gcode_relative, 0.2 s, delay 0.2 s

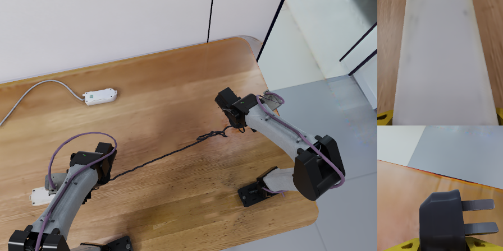R 245 -387 159, 16 -76 -63, -98 -18 -3, 24. L 231 330 146, 13 78 -61, 98 -19 -3, 54. Camera 8 -5 942, 34 -13 -93, -36 -93 0

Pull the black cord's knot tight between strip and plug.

T1 G91 G1 X0.0 Y0.0 Z0.0 A0.2 B0.0 C0.1 S0.0
T2 G91 G1 X0.0 Y0.0 Z0.0 A0.1 B-0.2 C-0.2 S13.1
